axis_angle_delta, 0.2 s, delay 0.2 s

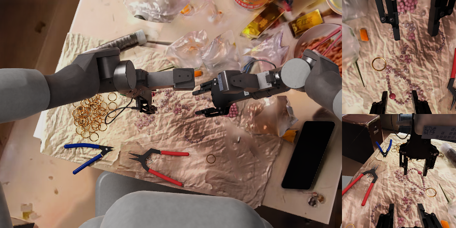R 346 -71 93, -12 83 -54, 99 13 -2, 42. L 364 46 64, -1 -28 -96, -100 -4 2, 44. Camera 102 3 1277, 18 0 -98, -2 -100 0

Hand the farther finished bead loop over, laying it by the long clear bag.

right position: 0.7 0.3 -0.1; rotation: -0.50 0.33 -0.80 0.2; gripper: 4.2
left position: -0.8 -0.7 0.3; rotation: -0.05 -0.01 -1.00 18.1; gripper: 4.1
